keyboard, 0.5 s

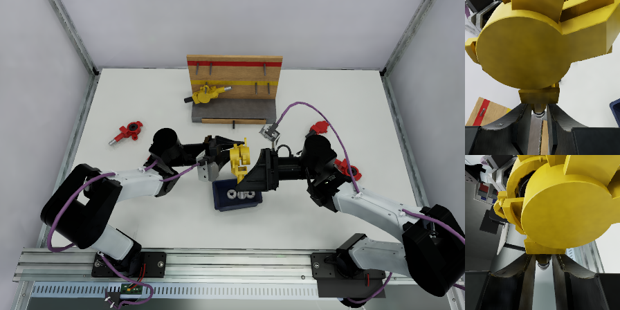R 19 706 320, -100 4 -2, 2 87 49, 17. L 21 726 439, 100 -6 4, 7 76 -64, 17. Camera 938, 0 87 50, 100 0 0

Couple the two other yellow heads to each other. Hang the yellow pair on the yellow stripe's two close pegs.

R> d2 r3 k3 x17 L> a1 r4 i4 x17
